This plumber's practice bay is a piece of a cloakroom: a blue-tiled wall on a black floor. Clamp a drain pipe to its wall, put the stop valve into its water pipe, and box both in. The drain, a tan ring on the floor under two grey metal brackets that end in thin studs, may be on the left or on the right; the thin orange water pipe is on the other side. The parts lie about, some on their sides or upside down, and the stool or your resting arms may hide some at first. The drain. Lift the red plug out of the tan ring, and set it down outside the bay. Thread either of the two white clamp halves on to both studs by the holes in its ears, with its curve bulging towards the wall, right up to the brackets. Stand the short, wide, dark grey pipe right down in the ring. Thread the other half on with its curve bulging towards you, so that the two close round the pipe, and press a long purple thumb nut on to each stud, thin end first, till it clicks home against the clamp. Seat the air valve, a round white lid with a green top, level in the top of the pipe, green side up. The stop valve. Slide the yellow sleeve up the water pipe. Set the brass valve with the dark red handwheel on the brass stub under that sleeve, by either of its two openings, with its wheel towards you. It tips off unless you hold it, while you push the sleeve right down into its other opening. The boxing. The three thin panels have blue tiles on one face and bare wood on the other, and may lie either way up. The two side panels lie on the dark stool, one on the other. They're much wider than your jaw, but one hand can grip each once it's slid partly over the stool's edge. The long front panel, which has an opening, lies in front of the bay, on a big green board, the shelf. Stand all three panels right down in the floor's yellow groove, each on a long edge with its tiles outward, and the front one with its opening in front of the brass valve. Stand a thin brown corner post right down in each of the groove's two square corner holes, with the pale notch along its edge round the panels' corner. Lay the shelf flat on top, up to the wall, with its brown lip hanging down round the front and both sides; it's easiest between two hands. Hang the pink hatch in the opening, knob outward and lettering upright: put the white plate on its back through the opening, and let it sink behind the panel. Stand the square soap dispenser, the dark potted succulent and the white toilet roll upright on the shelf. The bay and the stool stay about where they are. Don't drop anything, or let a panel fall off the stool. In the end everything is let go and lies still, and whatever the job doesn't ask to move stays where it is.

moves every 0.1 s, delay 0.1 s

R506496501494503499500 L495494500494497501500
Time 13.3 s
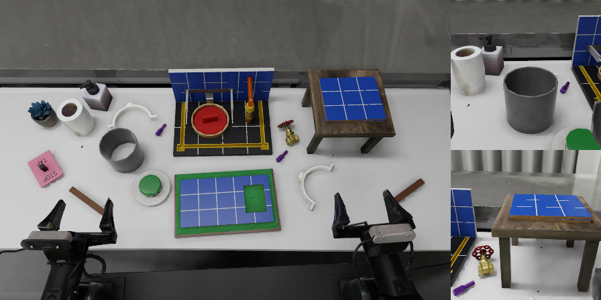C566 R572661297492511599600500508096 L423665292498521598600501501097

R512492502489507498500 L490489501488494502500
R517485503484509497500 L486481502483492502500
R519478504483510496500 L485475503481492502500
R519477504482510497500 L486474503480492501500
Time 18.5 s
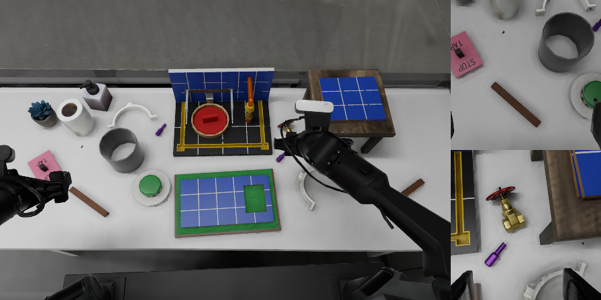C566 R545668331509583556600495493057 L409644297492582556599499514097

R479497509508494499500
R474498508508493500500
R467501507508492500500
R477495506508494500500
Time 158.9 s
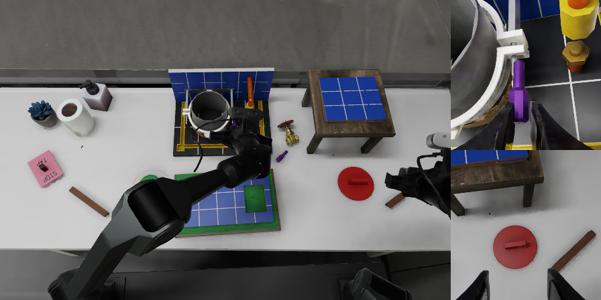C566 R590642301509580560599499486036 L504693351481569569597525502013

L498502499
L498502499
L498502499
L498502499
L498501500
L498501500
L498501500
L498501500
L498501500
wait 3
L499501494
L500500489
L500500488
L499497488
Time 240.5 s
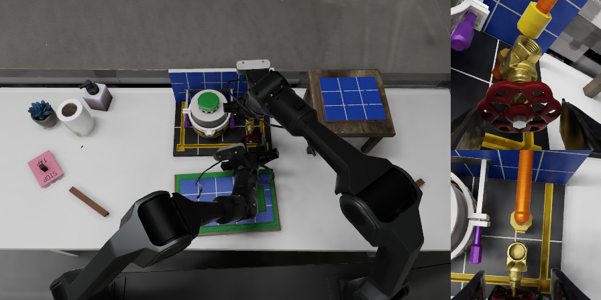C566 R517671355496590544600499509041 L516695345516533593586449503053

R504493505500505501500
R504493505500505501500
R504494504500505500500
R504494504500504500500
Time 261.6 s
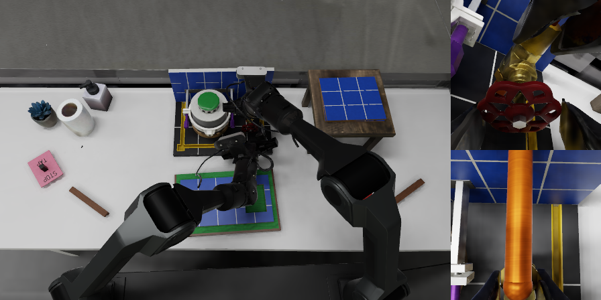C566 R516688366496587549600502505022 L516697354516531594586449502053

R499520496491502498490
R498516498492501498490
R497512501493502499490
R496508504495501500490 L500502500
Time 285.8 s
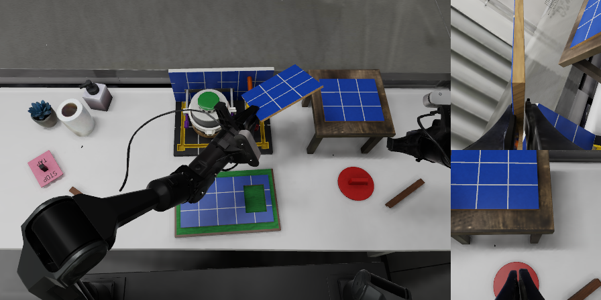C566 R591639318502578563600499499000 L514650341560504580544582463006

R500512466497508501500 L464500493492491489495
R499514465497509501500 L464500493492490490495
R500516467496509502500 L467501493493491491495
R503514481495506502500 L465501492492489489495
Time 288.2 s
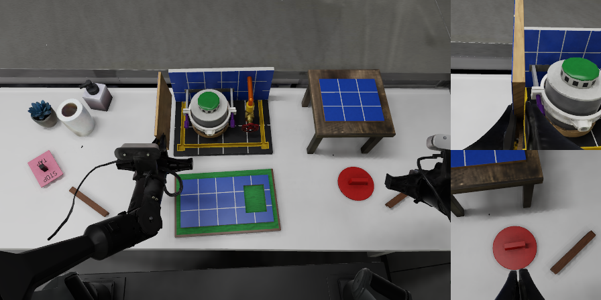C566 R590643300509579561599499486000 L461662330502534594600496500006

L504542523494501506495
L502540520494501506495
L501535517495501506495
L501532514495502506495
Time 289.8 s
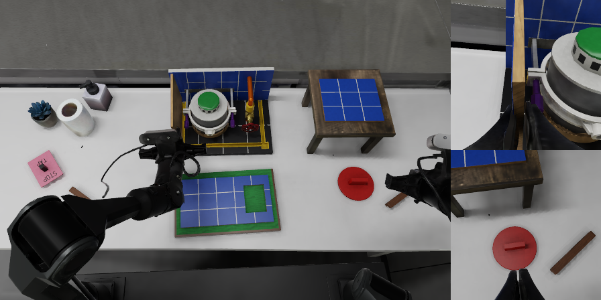C566 R590642301509579561599499486000 L466680344498542591600493506006

L501516508500503507495
L501516508500503507495
L499514506500503506495
L498512505500503506495
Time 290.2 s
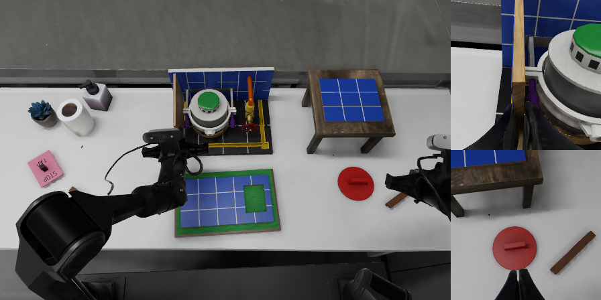C566 R590642301509579561599499486000 L467682345498543590600494506006

L497511504500503506495
L497511504500503507495
L497511504500503507495
L497511504500503507495
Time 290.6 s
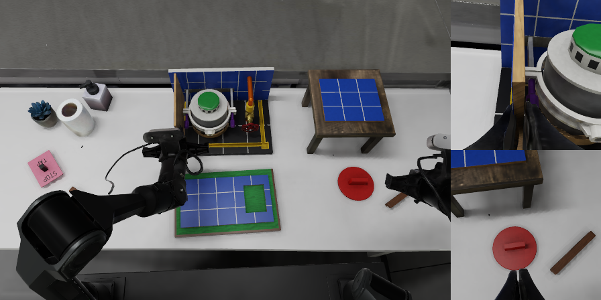C566 R590642301509579561599499486000 L467682345498542591600494505006

L497509503500502505495
L498505501500502504495
L499503500
L499502499
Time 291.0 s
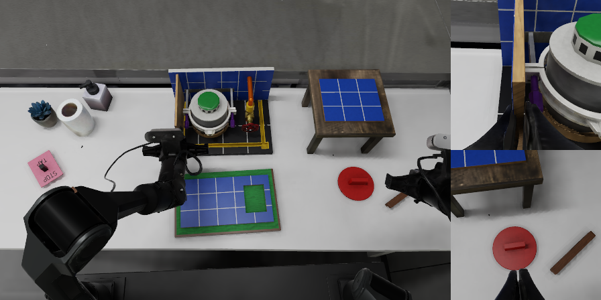C566 R590642301509579561599499486000 L467684346498542591600498503006

L498502499
L498501499
hold
hold
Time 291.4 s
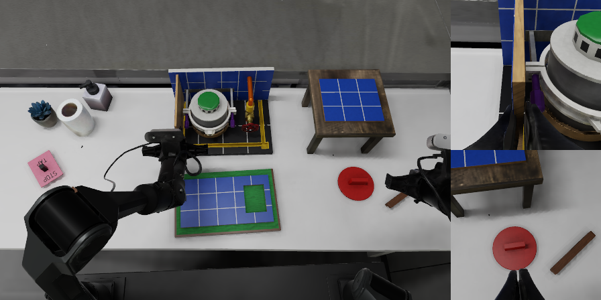C566 R590642301509579561599499486000 L467685346498542591600499503006

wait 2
L501503500
L502505500
L502505500
L502503500
L502503500
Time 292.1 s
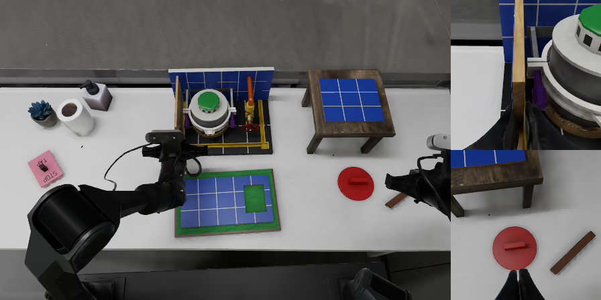C566 R590642301509579561599499486000 L466686346498543590600500503006

L502505500
L502507501499499498495
L501507501
L500506501497499498495
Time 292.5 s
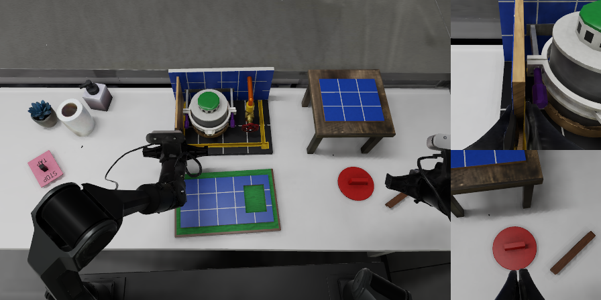C566 R590642301509579561599499486000 L466687346497543590600500503006

L500506502496499499495
L500507503495499499495
L501507502494499499495
L501508502494499499495
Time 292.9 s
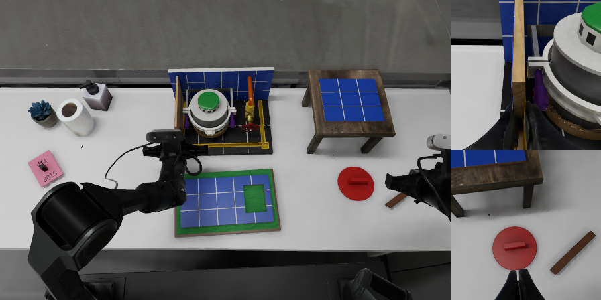C566 R590642301509579561599499486000 L466687347497543590600500503006

L500500500500500500495
L500500500
hold
hold
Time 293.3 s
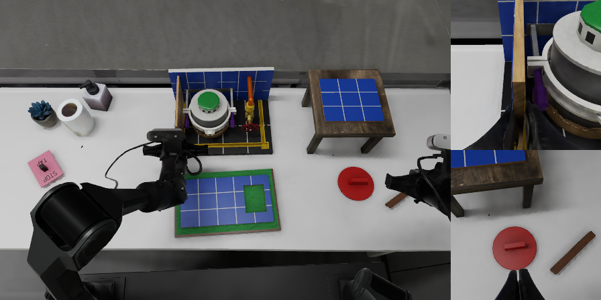C566 R590642301509579561599499486000 L466687347497544590600502503006

hold
L500496498500499498495
L500492495500498496495
L500492495500498496495
L500493496500498497495
L502496497
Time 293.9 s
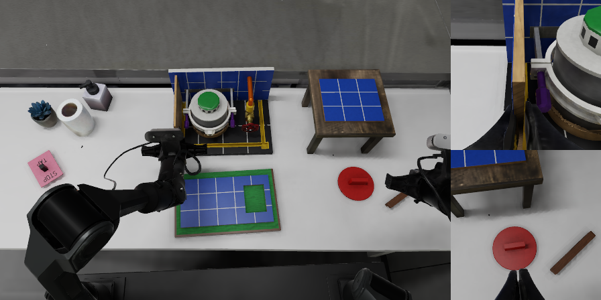C566 R590642301509579561599499486000 L466686347496543590600501504006

L502497497
L503497498
L503497498
L503498498
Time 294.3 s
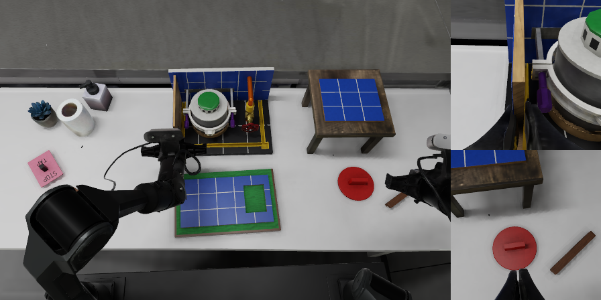C566 R590642301509579561599499486000 L465685346496543590600499505006

L502499499
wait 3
L502503500500501500495
L504505501501502500495
L504505501
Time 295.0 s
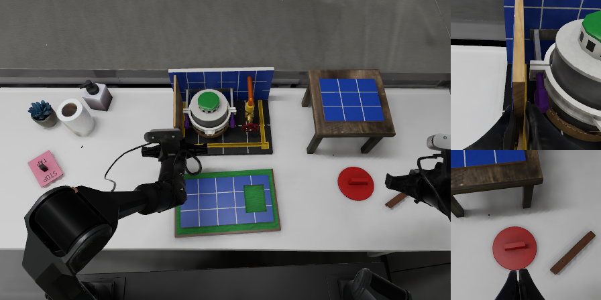C566 R590642301509579561599499486000 L466685346496543590600498505006

L503504501
L501503501
L501502501
L500502501
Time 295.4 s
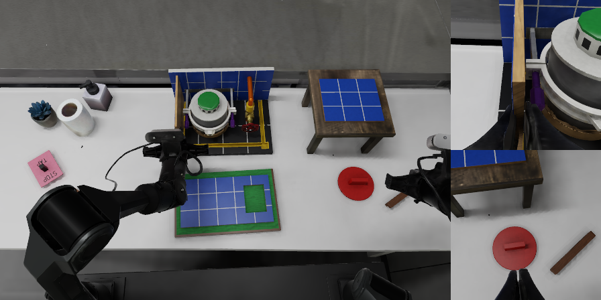C566 R590642301509579561599499486000 L467685346497543590600498504006

L500505501
L500507500
L499508501
L498508502499500500495
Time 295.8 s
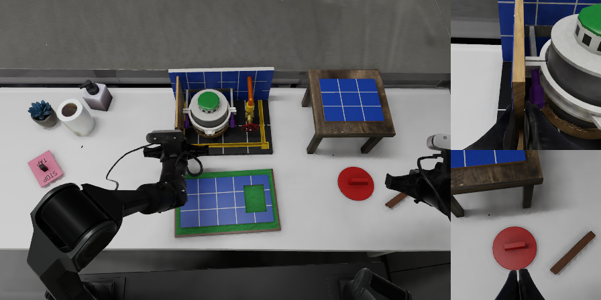C566 R590642301509579561599499486000 L467687346498543590600498503006

L498506502498499500495
L498506502496499500495
L499506503495499500495
L499506503494499500495
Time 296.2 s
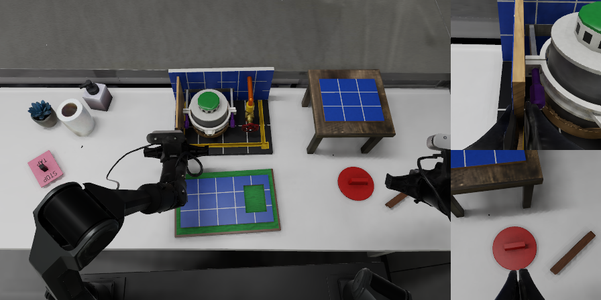C566 R590642301509579561599499486000 L467687347498542590600499503006

L499506503494500500495
L499505504494500500495
L499503506495499499495
L499502507495499499495
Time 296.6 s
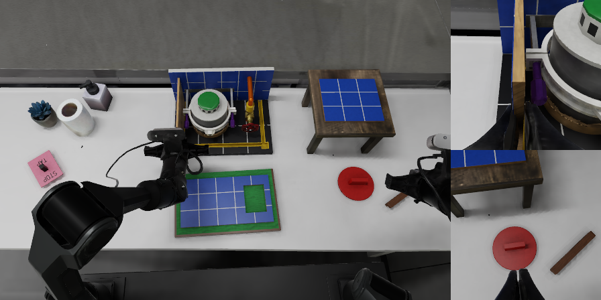C566 R590642301509579561599499486000 L467689347497547588600499503006

L499503507497500499495
L500505506
L500504504
L500502504
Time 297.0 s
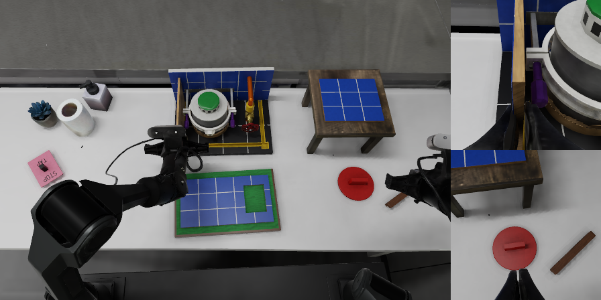C566 R590642301509579561599499486000 L467689348497550587600500503006

L500503504
L500503504
L500503504
L500503504
L500503504
L500503504
R504498515500497500500 L500503504499500499522
R507496529499494500500 L500503504499500499522
R507497527499494500500 L499503504499500499515
R507498531500493500500 L499499495
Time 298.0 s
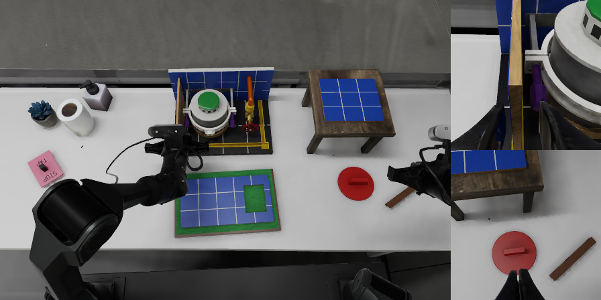C566 R591642304508580560599499488000 L467690349498549587600499503025

R508499535500493500500 L500496486
R509498537501492500500 L501494482
R509500539501492499500 L501488473
R508503540501492499500 L501484466
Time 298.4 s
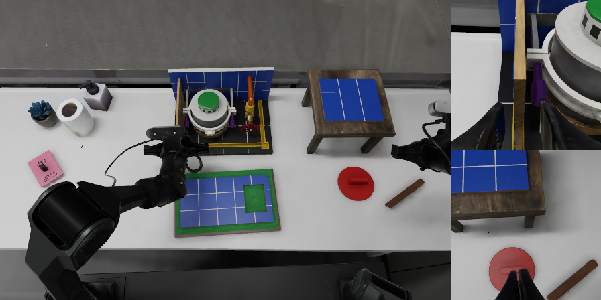C566 R595643317503581558600500496000 L467688347498550587600498504026

R507502538502493499500 L500482465
R507503537502493500500 L506485475501498495500
R507504538502492500500 L512488486503498490500
R506504535502492499500 L515491492503498488500
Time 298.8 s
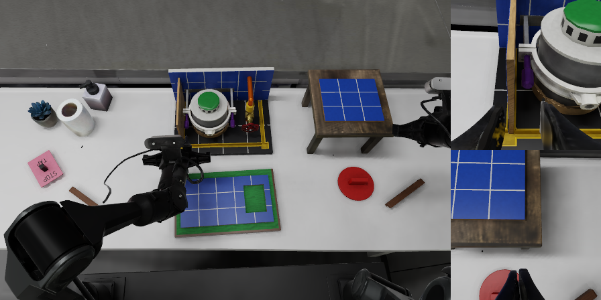C566 R598646329499582557600500502000 L469683339499549587600496503026

R506506535502493499500 L518491494504498486500
R505507535503493499500 L521489496504499485500
R504505532503493499500 L522489498505499486500
R504506532503493499500 L522490498505500486506
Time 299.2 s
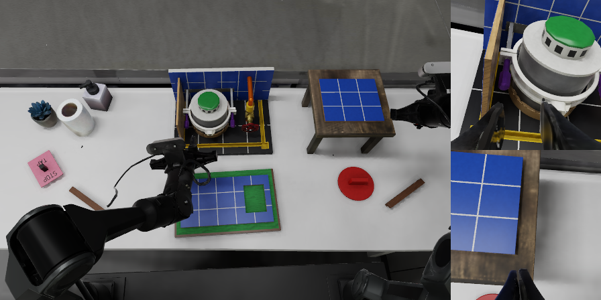C566 R601652342495583556600500508000 L474680337503545589598480507026

R504507532503493499500 L523491497504500485506
R503506530504494499500 L522493496504500486500
R502507529504494499500 L523492496504501486500
R501507529504494499500 L524491496504501486500
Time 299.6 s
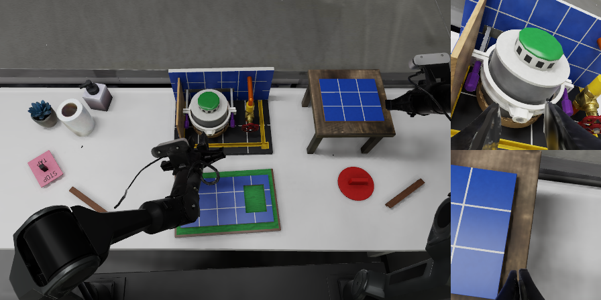C566 R604661355491584554599501516000 L481676337510539592592461507031

R501505527505494499500 L523491496503501486500
R498495516505496499500 L526490494503502484500
R496484506505497499500 L529489493504502481500
R495477500505498499500 L534488494504503479500
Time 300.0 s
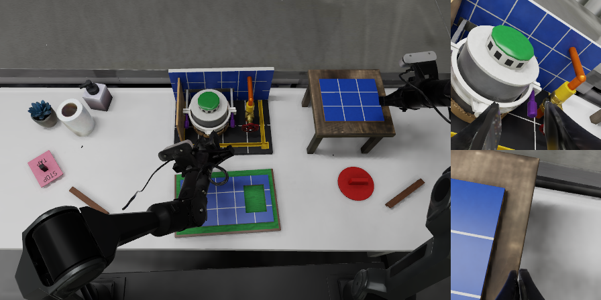C566 R606670363489584553598501519000 L489673336516534593583445506031

R494475499505498499500 L537487496504503478500
R494476498505498499500 L542490499503504478500
R494477497505498499500 L545492502502504478500
R494478497504498499500 L533494501502503485500
